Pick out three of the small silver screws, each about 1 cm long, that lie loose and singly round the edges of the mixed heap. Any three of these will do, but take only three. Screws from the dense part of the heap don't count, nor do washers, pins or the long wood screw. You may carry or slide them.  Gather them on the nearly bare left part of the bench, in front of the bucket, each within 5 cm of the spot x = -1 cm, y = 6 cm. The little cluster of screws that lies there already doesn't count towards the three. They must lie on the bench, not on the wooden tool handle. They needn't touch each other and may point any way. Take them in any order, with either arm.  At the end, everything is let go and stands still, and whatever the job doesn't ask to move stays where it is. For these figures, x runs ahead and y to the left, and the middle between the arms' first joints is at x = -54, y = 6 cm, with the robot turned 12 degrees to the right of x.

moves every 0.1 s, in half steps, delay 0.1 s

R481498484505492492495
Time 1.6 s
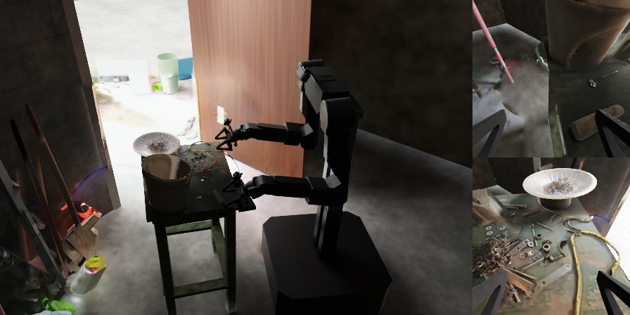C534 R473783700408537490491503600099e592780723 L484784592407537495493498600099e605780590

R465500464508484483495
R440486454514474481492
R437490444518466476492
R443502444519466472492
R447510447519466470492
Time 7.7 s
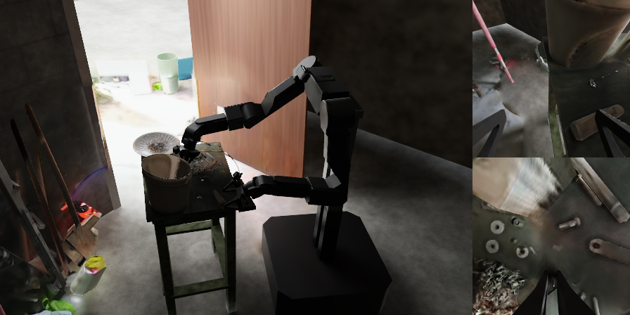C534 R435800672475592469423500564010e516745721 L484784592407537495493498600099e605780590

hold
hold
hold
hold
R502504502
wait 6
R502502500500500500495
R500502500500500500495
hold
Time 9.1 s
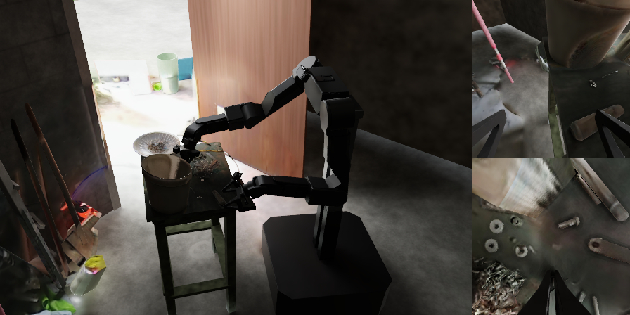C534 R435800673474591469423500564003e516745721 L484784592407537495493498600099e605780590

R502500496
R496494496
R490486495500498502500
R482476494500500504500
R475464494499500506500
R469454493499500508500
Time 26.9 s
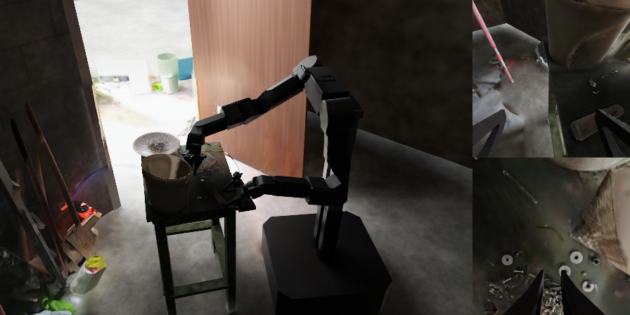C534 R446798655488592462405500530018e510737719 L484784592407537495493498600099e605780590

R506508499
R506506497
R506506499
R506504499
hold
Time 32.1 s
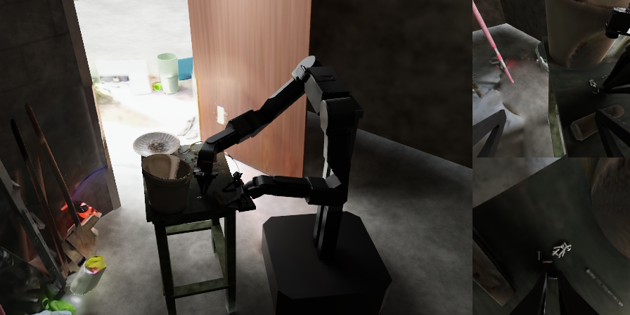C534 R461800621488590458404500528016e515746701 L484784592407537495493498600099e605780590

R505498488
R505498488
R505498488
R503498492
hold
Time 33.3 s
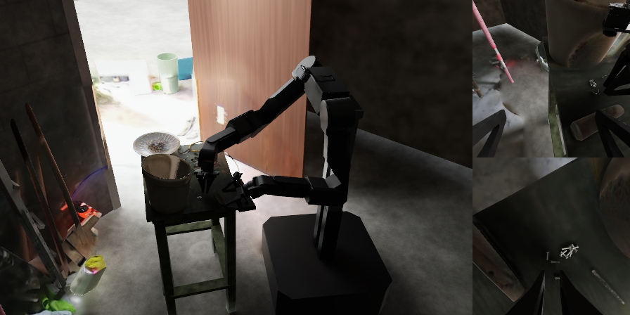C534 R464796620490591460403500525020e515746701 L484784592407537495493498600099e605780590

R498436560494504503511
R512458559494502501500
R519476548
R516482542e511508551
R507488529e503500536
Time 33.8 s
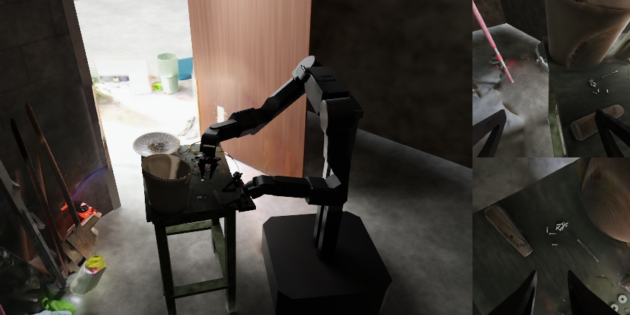C534 R465784629489590459403499525034e517748711 L484784592407537495493498600099e605780590

R500496524
R501502510
R503502508
R501502508
R501502508
R501502508
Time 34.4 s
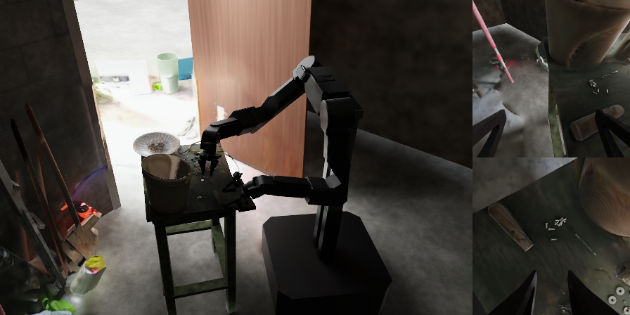C534 R465782631488590457404500526034e517748714 L484784592407537495493498600099e605780590

R501502508
R502502504
R502504502
R502504500
R502504502
R502504502
hold
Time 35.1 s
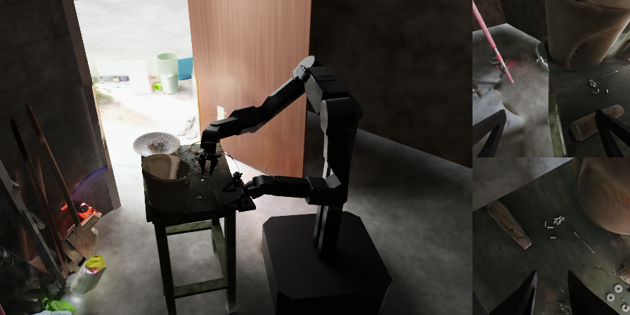C534 R465782632488589457404499527034e517748715 L484784592407537495493498600099e605780590

hold
hold
hold
hold
hold
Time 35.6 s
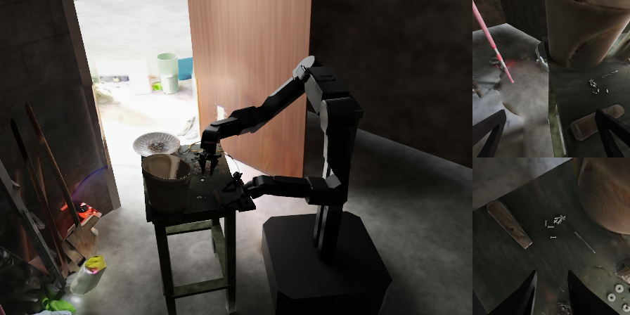C534 R465782632488590457404500527034e517748715 L484784592407537495493498600099e605780590

hold
hold
hold
hold
hold
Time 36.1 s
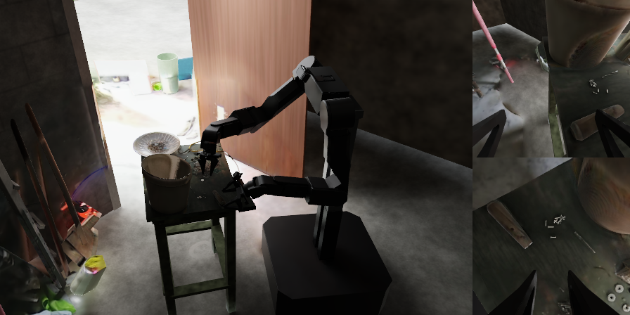C534 R465782632488590457404500527034e517748715 L484784592407537495493498600099e605780590

hold
hold
hold
hold
hold
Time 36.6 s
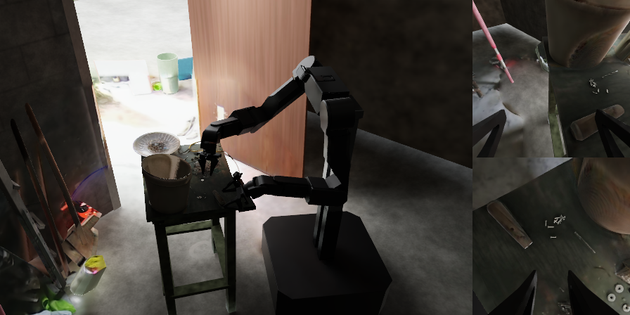C534 R465782632488590457404500527034e517748715 L484784592407537495493498600099e605780590

done
